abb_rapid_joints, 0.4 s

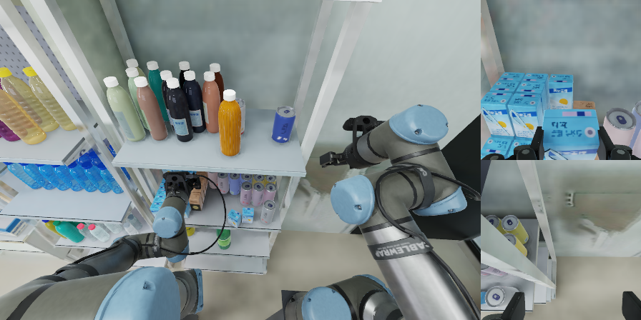R joints -72 -54 -112 -79 84 15, 371 -334 413, 47 1 -88, 2 -100 0, 88. L joints -78 -76 -159 30 85 3, 431 211 231, 91 9 -41, 10 -99 0, 50. Camera -72 -26 892, 68 2 -73, 5 -100 2
T_ROB_R: MoveAbsJ [-72.4,-53.6,-111.6,-78.7,83.8,14.7], vmax, fine, tool0;
T_ROB_R: g_MoveTo 87.6;
T_ROB_L: MoveAbsJ [-78.4,-76.4,-158.8,29.6,85.3,2.5], vmax, fine, tool0;
T_ROB_L: g_MoveTo 49.8;

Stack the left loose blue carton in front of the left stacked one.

T_ROB_L: MoveAbsJ [-68.3,-78.4,-154.8,16.8,83.8,5.0], vmax, fine, tool0;
T_ROB_L: g_MoveTo 9.7;
